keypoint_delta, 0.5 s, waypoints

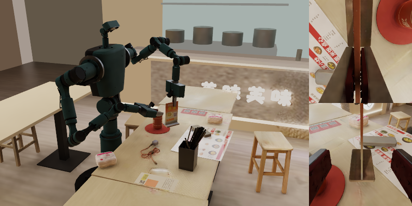R 26 681 1699, 80 32 51, 53 2 -85, 51. L 126 652 1761, -3 100 -2, -54 0 84, 3. Camera 868, 0 34 94, 100 0 0

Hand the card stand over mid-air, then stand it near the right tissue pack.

R500500499503500497498499505 L499500498504500497499500504
